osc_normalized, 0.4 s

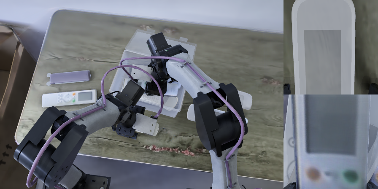R 364 34 49, -2 29 -96, 100 2 -2, 51. L 225 61 19, 5 -31 -95, -98 16 -10, 58. Camera -13 15 949, 36 5 -93, 13 -99 0

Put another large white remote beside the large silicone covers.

[-0.007, -0.017, 0.477, 0.000, -0.001, 0.000, 0.17, -0.002, 0.184, 0.352, -0.005, -0.007, 0.001, -0.31]
